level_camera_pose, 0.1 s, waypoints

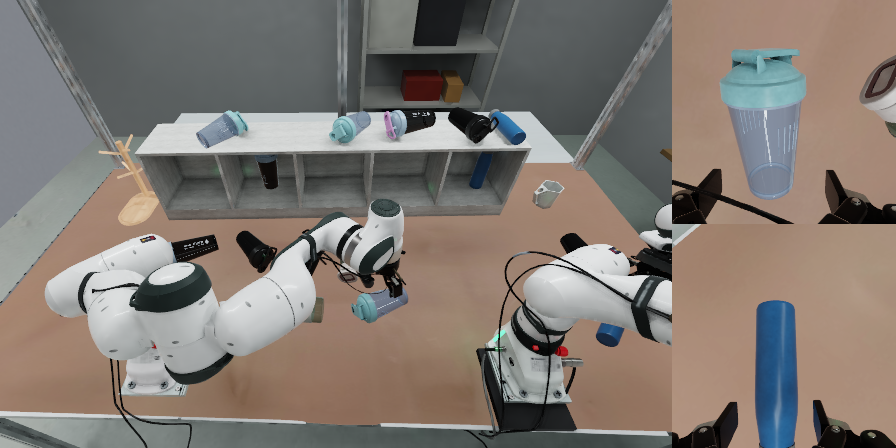R 894 851 543, -22 94 -25, -70 3 71, 66. L 147 841 584, 10 99 10, -39 -5 92, 87. Camera 967, -1 70 71, 100 1 0
R724713386478594475430503571066 L537710396510599510461495592087

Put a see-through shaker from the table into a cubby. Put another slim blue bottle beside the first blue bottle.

R726714384474593473430501571065 L538712394511599507459499591087
